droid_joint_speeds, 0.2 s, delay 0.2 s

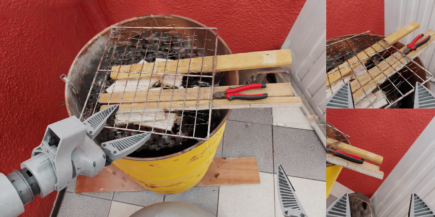R joints -114 -12 0 -154 -26 -20 -4, 396 -259 265, 96 -5 -28, 11 -84 54, 96. L joints 78 22 -13 -161 -16 71 -24, 439 140 275, 74 -42 -52, -50 -86 -2, 100. Camera 246 -25 776, 43 17 -89, 19 -98 -9

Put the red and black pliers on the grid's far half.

[0.39, -0.40, -0.18, 0.41, -0.72, -0.15, -0.01, 0.35, -1.51, 0.62, 1.06, 1.21, -0.51, -0.27, -0.37, 0.29]
